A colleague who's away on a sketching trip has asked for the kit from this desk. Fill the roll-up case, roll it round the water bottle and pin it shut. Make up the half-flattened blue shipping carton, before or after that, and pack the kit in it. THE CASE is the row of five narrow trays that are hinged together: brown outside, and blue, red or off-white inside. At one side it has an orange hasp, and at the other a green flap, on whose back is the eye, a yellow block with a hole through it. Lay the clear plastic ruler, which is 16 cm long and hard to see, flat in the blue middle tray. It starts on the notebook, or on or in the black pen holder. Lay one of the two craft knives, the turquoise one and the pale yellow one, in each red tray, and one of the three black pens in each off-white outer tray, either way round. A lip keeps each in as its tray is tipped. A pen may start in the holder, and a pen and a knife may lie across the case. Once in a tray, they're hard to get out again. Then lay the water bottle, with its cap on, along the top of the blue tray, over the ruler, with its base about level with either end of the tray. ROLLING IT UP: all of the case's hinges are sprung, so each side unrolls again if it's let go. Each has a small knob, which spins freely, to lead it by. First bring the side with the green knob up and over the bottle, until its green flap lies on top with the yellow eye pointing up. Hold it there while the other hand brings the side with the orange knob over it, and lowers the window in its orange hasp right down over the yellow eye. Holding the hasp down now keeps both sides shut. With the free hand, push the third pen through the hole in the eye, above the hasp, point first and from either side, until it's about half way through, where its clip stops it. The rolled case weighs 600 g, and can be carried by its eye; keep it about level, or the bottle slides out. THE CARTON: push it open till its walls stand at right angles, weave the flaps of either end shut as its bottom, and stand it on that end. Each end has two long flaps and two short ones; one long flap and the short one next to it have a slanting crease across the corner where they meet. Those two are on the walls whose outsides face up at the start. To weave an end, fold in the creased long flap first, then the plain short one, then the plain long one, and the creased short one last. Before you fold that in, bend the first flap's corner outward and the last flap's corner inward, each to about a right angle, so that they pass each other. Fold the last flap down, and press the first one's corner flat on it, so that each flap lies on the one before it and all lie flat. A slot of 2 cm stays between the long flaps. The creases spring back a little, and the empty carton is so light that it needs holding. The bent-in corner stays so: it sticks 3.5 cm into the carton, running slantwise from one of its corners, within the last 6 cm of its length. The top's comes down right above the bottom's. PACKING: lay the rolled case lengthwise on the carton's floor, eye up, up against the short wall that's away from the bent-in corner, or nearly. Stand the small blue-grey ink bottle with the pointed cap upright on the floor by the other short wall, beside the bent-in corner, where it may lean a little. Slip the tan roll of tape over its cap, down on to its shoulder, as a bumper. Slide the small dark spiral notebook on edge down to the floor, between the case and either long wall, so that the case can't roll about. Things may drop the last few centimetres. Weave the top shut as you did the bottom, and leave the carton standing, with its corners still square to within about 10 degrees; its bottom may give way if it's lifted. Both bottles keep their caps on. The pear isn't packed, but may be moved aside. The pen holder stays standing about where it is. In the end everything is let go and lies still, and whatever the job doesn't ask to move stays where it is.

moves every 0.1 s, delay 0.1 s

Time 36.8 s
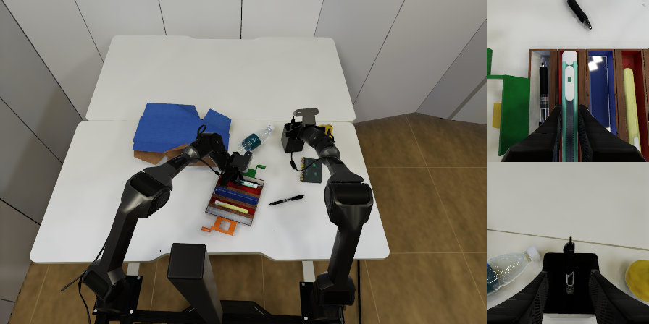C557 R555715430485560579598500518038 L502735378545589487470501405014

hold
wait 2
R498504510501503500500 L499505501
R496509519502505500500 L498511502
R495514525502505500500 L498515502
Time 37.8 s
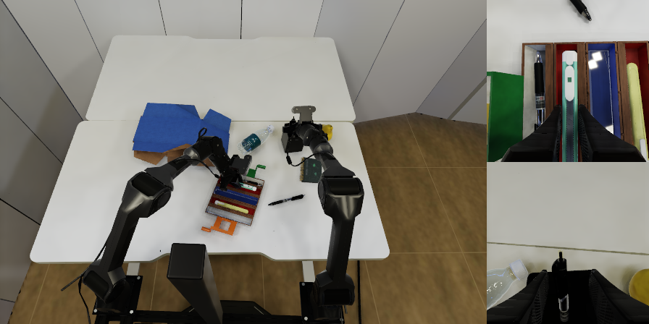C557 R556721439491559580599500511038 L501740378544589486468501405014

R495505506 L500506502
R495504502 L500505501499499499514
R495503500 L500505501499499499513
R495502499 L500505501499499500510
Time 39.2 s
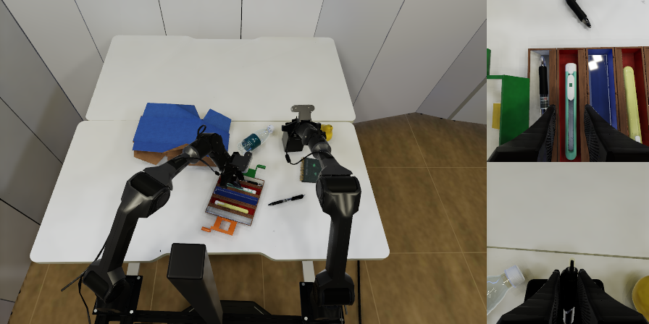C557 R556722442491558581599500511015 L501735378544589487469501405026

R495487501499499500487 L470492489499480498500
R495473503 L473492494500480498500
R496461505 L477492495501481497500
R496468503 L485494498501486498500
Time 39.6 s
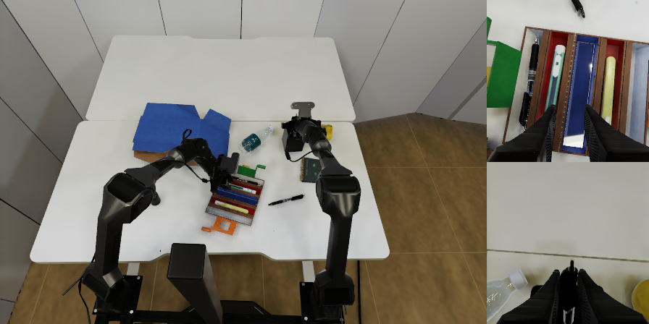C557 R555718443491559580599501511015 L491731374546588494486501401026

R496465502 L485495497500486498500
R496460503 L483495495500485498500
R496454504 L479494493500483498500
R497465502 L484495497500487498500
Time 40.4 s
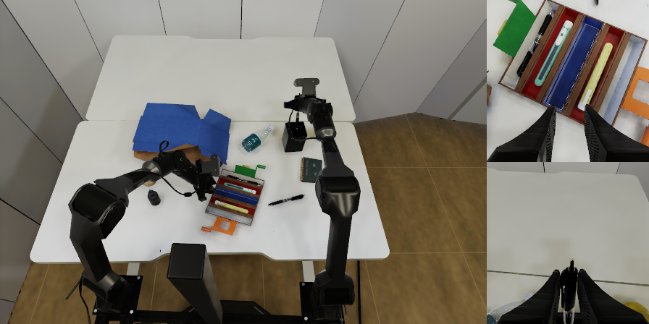C557 R553695446490558581599500512015 L478726368547587511517503401026

R467477486500493497490 L467490490501476497500
R462479482501491497490 L470491492501478497500
R464479481502491497490 L474492494501481498500
R465478480502491497490 L475493494500482499500
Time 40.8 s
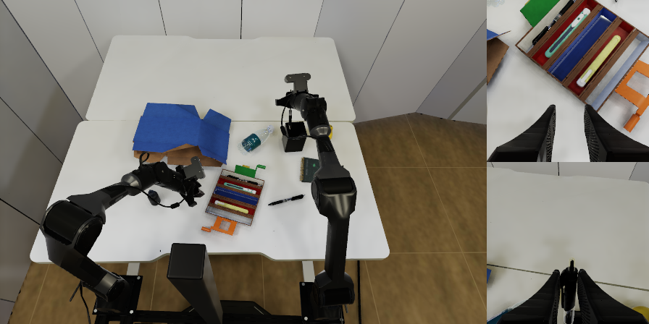C557 R543689443485558580598498519015 L467722363546586523541503409026

R465478478501491497490 L475493494500483499500
R463477477501491497490 L474494494501482499500
R474484482500493497490 L482496497501487499500
R475486480500493497490 L482496497501487499500
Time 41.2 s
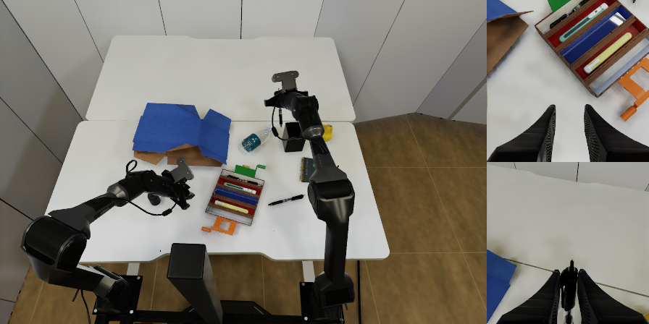C557 R532683438479557579596496528015 L459720360542585531556503417026

R472487477499492496490 L479494496501486499500
R468485473499491495490 L474493494501484499500
R476488479499493496490 L481496497500488499500
R476491477499492496490 L482496497500488499500
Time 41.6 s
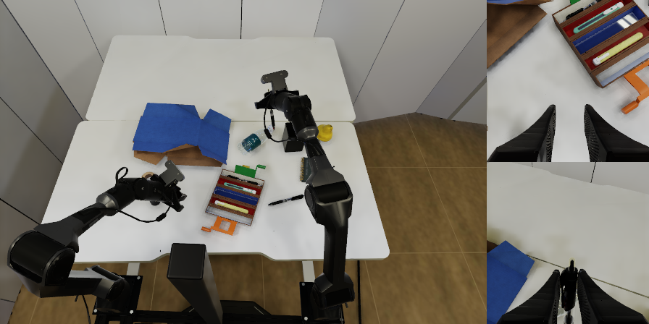C557 R522679433474559577593494536015 L453718358538585537567503426026

R474493474498491495490 L479495496501486499500
R470493469498490494490 L475493493501484499500
R467496465497489494490 L473492493501483499500
R467499463496489493490 L473492493501482499500
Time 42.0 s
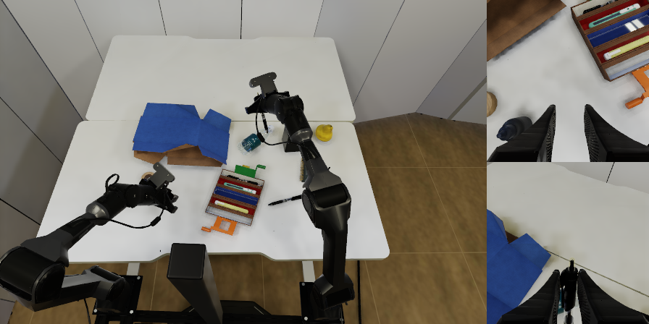C557 R513678426470562573589491545015 L446716356533584543577503436026

R470502463496489493490 L473493491500482499500
R481501474497492495490 L481497494499488499500
R483504473497492494490 L481497493499488499500
R481508470496491493490 L479496492499487499500
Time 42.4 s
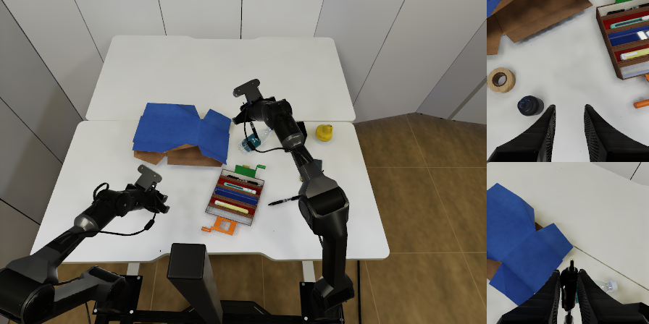C557 R503678416465566566583489555015 L439713354527583549586502449026

R478511464494490493490 L475495490499484499500
R483507472496492494490 L481497493499488500500
R485510472495492494490 L481497493499488500500
R485513469495492493490 L478495492500487499500
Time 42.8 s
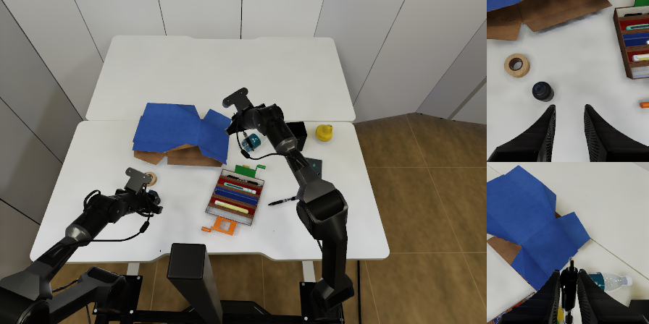C557 R496682407463572559577488563015 L432711351520582553592502461026

R483517465494491492490 L475494490500484499500
R488512473495493494490 L482497493499488500500
R489514473495492493490 L489500497499493500500
R490518470494492492490 L495501500499497500500
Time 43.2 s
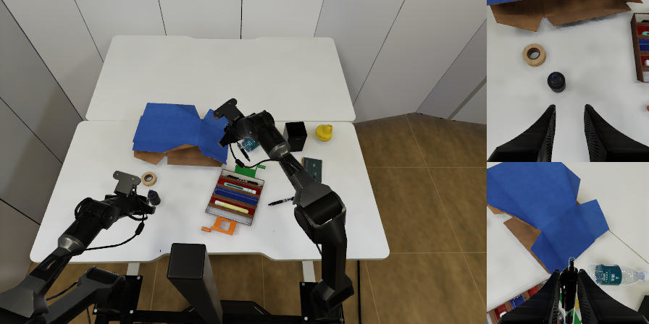C557 R490687399464578551571488569015 L426709349514582556597501474026

R488523465493490491490 L497501500
R491516473495493493490
R492517474495493493490
R492520472494492492490
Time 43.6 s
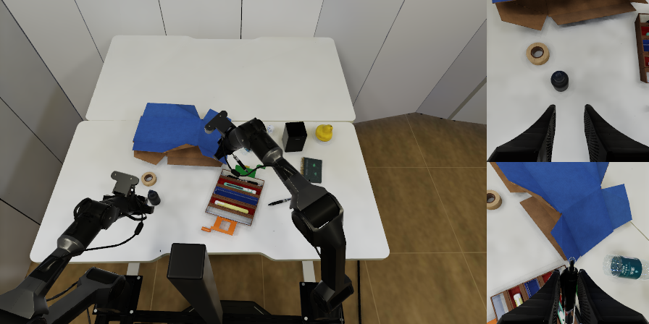C557 R486694390465584542564488576015 L425709349513582556597501475026

R492527468492491490490
R495519475494493492490
R496523475494493491490
R495530474493492490490
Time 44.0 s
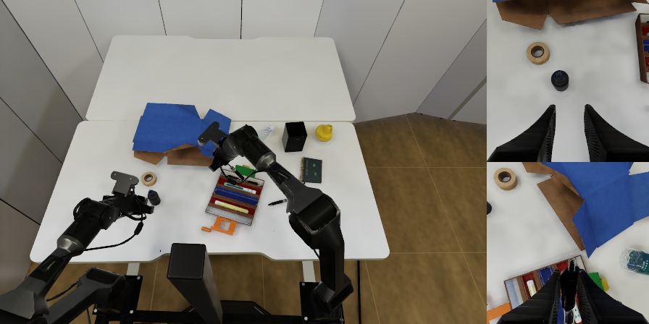C557 R483700382468588534557489581015 L425709349513582556597501476026

R496537470491491489490
R496541468490491488490
R497542468490491487490
R497542469490491487490
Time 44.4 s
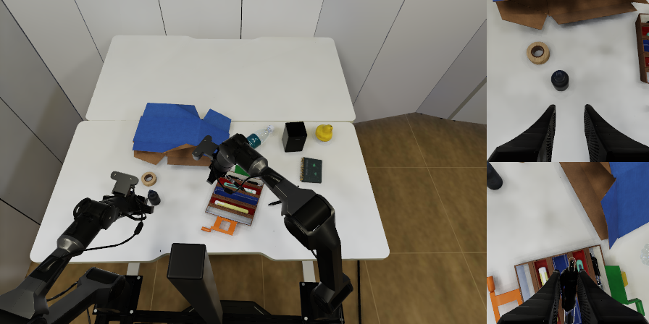C557 R481709374474594524550491586015 L425709349513582556597501476026

R499542470490491487490
R500542471491491487490
R501539472491492488490
R503529479493494490490
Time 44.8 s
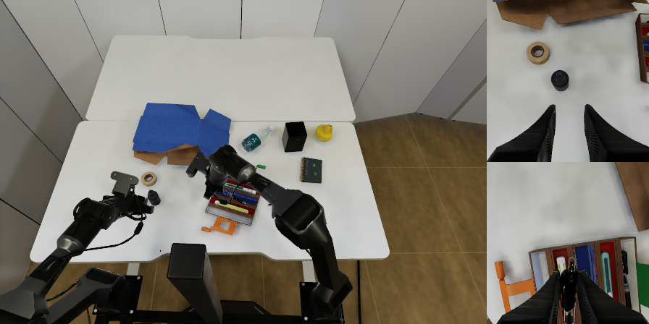C557 R479722365484598513541495591015 L425709349513582556597501476026

R503525482494495491490
R504523483495495492490
R504522484495495492490
R504519486495495493490
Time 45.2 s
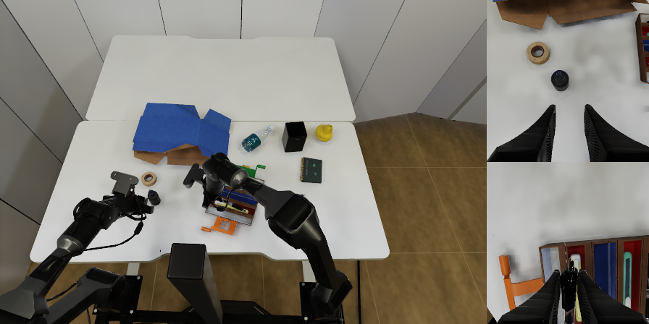C557 R478729361490599507537497593015 L425709349513582556597501476026

R504516487496496494490
R504513489497497495490
R504512490497497495490
R504512490497497495490
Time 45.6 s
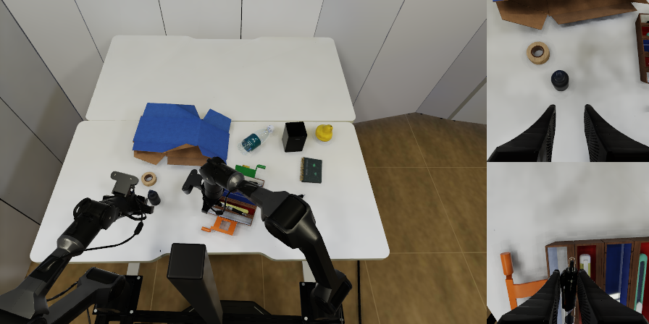C557 R478733358493600504534499594015 L425709349513582556597501476026

R505512490497497495490
R505511490497497495490
R505509492497497495490
R505507493497498496490
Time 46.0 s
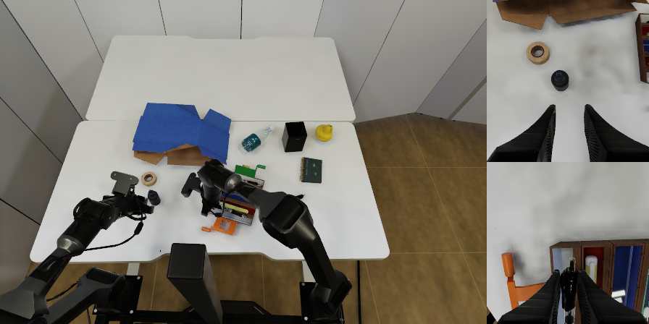C557 R478736357495600502533500595015 L425709349513582556597501476026

R505505495498498496490
R504502496499498497490
R504501496
R503501496
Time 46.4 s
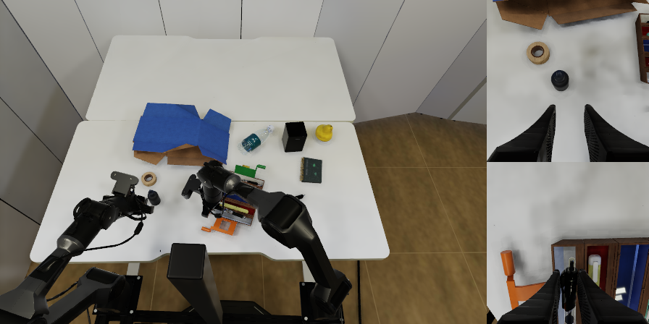C557 R478737356497600501532500595015 L425709349513582556597501476026

R503501496
R503501496
R503501496
R503501497
R503501497
R502501498
R502501499
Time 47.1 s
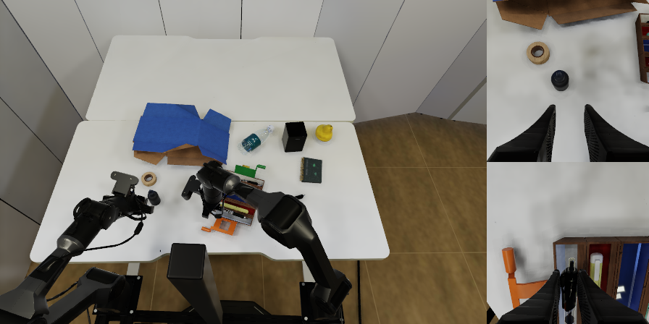C557 R479737355498600500531500595015 L425709349513582556597501476026

R502501499
R502501499
R501501499
R501501499
R501501499
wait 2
R504506498
R507512497
R505516498
R499515501
R496510503
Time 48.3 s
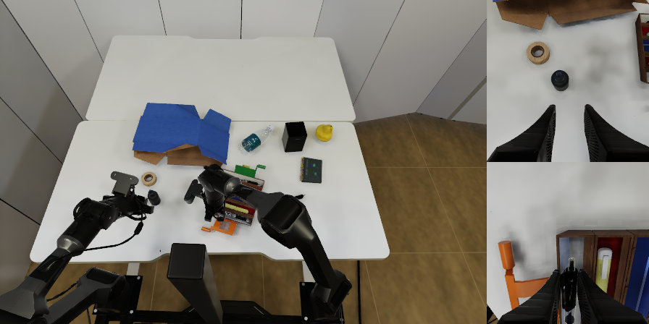C557 R481741353501600498530502595015 L425709349513582556597501476026

R496508502
R498506501
R499504501
R499503501500500501514
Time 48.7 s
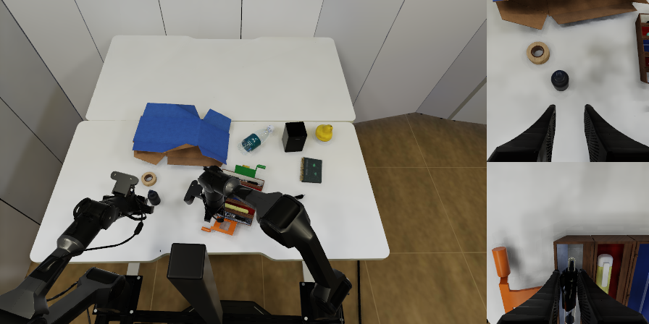C557 R480743354500600499530501595014 L425709349513582556597501476026

R499502501500500501513
R499502501500500501510
R499501501
R498501500
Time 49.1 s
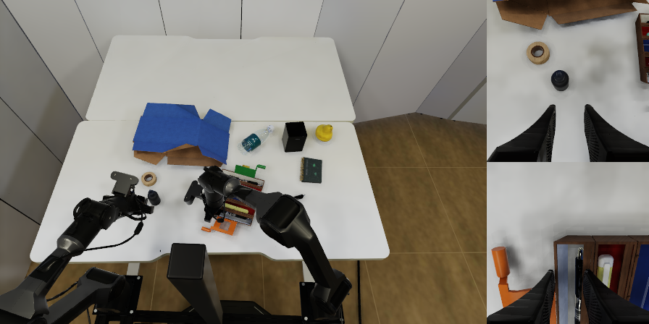C557 R480743354500600499530501595026 L425709349513582556597501476026

R498501500
R499486504501503501500
R501470508502506502500
R502470515505513502505
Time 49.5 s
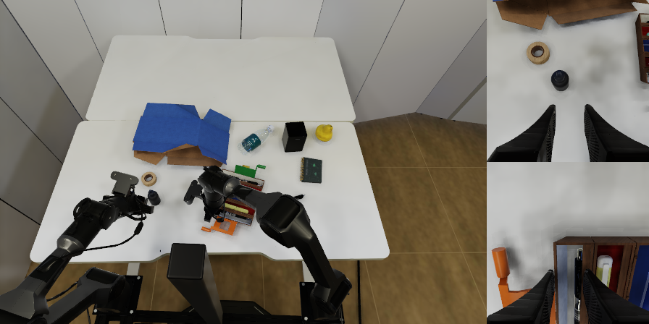C557 R480742354500600499530501595026 L425709349513582556597501476026

R506475521506519502505
R508482526508523503506
R510487528508524503505
R509487529508524504505
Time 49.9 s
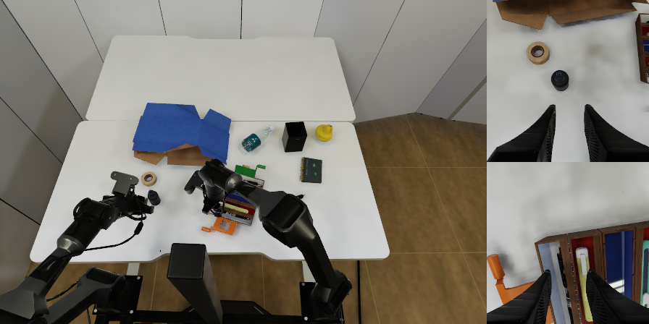C557 R482736359500600505546496588033 L425709349513582556597501476026

R508486530509524504500
R507486531509524505505
R507486531510524506500
R507488531509524506506
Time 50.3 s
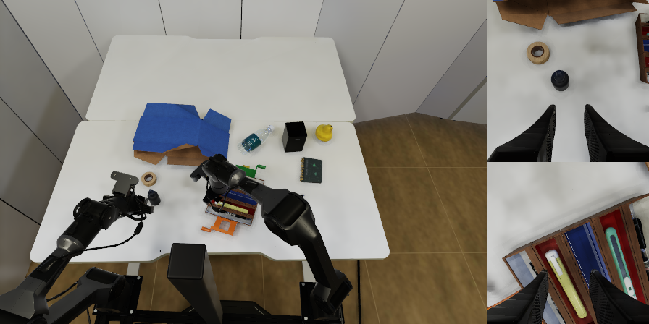C557 R485734367501599512567490574039 L425709349513582556597501476026

R508489531509524506500
R508488531509524507500
R509491530509524507500
R509492530509524507506
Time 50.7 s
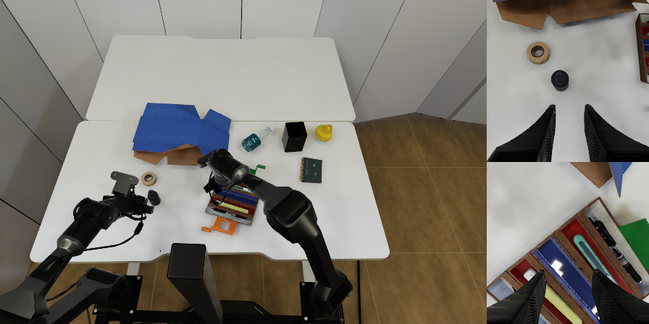C557 R488732375501598521584487554043 L425709349513582556597501476026

R510493530509523507506
R510493530509523507507
R511494530509523507505
R511494530509523508505
